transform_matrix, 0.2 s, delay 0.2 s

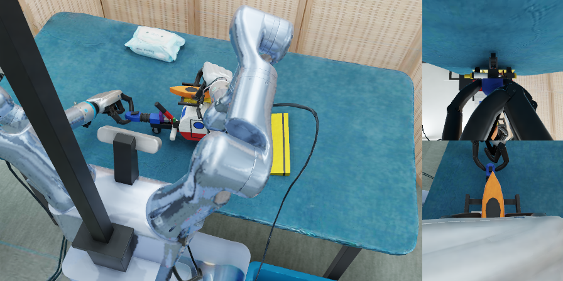R 404 -28 206, -8 72 -69, 99 14 3, 27, tips -7 98 113, -25 119 141, -25 80 84, -39 82 69, -57 80 62. L 374 171 67, 12 -86 -50, 99 14 0, 27, tips 26 93 114, 56 115 139, 46 80 85, 53 84 62, 67 80 48. Camera -353 -277 1058, 57 15 -80, 27 -96 1
right matrix: -0.119 0.990 -0.080 0.404 0.676 0.139 0.724 -0.028 0.728 0.032 -0.685 0.206; gripper: 0.027; thumb: -0.007 0.098 0.113; index: -0.025 0.119 0.141; middle: -0.025 0.080 0.084; ring: -0.039 0.082 0.069; little: -0.057 0.080 0.062
left matrix: -0.074 0.990 0.124 0.374 0.495 0.144 -0.857 0.171 -0.866 -0.003 -0.501 0.067; gripper: 0.027; thumb: 0.026 0.093 0.114; index: 0.056 0.115 0.139; middle: 0.046 0.080 0.085; ring: 0.053 0.084 0.062; little: 0.067 0.080 0.048

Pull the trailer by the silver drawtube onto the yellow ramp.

right matrix: -0.117 0.990 -0.079 0.405 0.677 0.137 0.723 -0.032 0.727 0.031 -0.686 0.206; gripper: 0.000; thumb: -0.007 0.097 0.114
left gripper: 0.000
